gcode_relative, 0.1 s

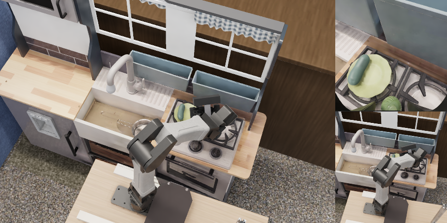R 344 -114 48, 64 37 -67, 49 -87 -1, 57. Camera -400 -255 1456, 46 18 -87, 35 -94 0

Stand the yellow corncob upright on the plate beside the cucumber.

G91 G1 X0.1 Y0.5 Z0.1 A0.0 B0.0 C0.0 S56.2
